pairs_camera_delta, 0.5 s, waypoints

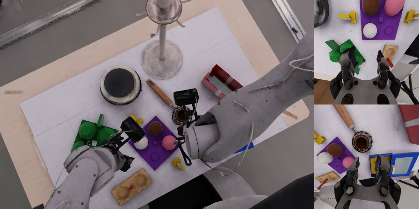R 109 66 966, -5 -9 99, 98 -18 3, 48. L -104 146 935, 22 -3 98, 69 71 -13, 59. Camera 1024, 0 -18 -98

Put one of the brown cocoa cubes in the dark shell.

R: position x=+32 y=+28 z=-9 rotation rx=-2.0 ry=+0.0 rz=-3.7 grip=-21 | L: position x=+0 y=+0 z=+0 rotation rx=+0.0 ry=+0.0 rz=-0.1 grip=+1
